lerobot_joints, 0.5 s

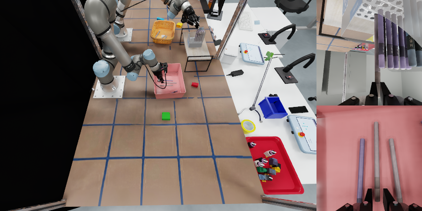R joints 77 -77 144 -177 -87 -9, 457 -327 26, 34 -2 -94, -5 -100 0, 17. L joints -92 -125 -88 -2 36 -151, 748 -5 320, 46 -82 -34, 87 49 0, 7. Camera 420 -1111 979, 0 49 -87, 100 -1 -1
{"right_j1.pos": 76.8, "right_j2.pos": -76.9, "right_j3.pos": 143.9, "right_j4.pos": -177.2, "right_j5.pos": -86.7, "right_j6.pos": -9.4, "right_grip.pos": 20, "left_j1.pos": -92.2, "left_j2.pos": -124.6, "left_j3.pos": -87.8, "left_j4.pos": -2.5, "left_j5.pos": 36.5, "left_j6.pos": -150.5, "left_grip.pos": 8}

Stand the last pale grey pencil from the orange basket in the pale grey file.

{"right_j1.pos": 76.8, "right_j2.pos": -75.6, "right_j3.pos": 143.9, "right_j4.pos": -178.5, "right_j5.pos": -86.8, "right_j6.pos": -9.4, "right_grip.pos": 20, "left_j1.pos": -92.3, "left_j2.pos": -125.1, "left_j3.pos": -88.0, "left_j4.pos": -1.7, "left_j5.pos": 36.6, "left_j6.pos": -150.6, "left_grip.pos": 0}
